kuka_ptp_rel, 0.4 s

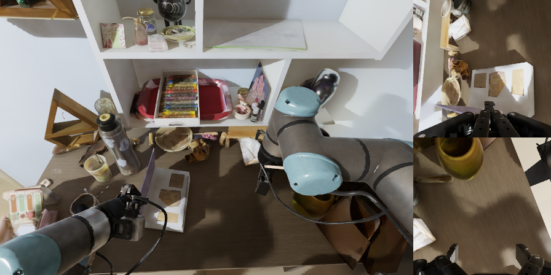R joints 85 -107 123 -106 -90 -72, 362 -201 202, 0 0 -100, -92 38 0, 88. L joints 6 -154 152 -112 -55 -156, 306 148 208, 61 -26 -75, -76 8 -64, 0. Camera 77 -8 742, 65 -5 -76, -5 -100 2

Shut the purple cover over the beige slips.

R: PTP_REL {A1 -0.08, A2 -0.06, A3 0.05, A4 0.04, A5 0.01, A6 -0.06}
R: GRIP(87.6)
L: PTP_REL {A1 2.47, A2 10.32, A3 -3.21, A4 -2.49, A5 -3.30, A6 -1.10}
L: GRIP(0.2)
